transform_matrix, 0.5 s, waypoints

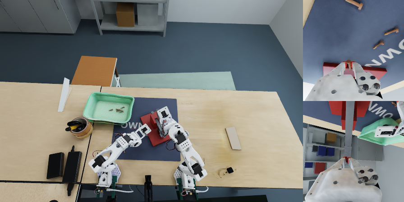R 203 -51 200, 73 43 -53, -52 85 -2, 0. L 161 54 49, 30 -27 -92, 77 64 6, 8. Camera -103 -3 871, 52 -1 -85, 2 -100 2
right matrix: -0.438 -0.522 0.732 0.203 -0.292 0.853 0.433 -0.051 -0.850 -0.024 -0.526 0.200; gripper: 0.000
left matrix: -0.565 0.770 0.298 0.161 0.724 0.635 -0.269 0.054 -0.396 0.064 -0.916 0.049; gripper: 0.008

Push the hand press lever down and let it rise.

right matrix: -0.438 -0.522 0.732 0.203 -0.292 0.853 0.433 -0.051 -0.850 -0.024 -0.526 0.199
left matrix: -0.055 0.922 0.384 0.171 0.872 0.231 -0.431 0.009 -0.486 0.311 -0.817 0.066; gripper: 0.000
